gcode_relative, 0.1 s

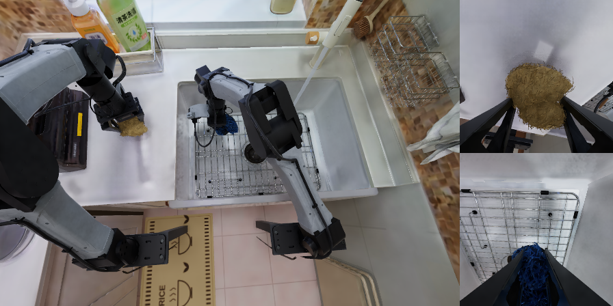R 424 0 -97, -5 7 -100, 100 4 -5, 30. L 362 261 49, -10 0 -100, 40 -91 -4, 68. Camera 77 -12 583, 31 -5 -95, -7 -100 3

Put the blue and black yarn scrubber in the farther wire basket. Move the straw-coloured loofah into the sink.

T1 G91 G1 X-4.3 Y-16.3 Z20.8 A0.0 B-2.6 C-6.2 S24.5
T2 G91 G1 X-2.5 Y-4.0 Z4.3 A0.0 B0.0 C0.0 S62.3
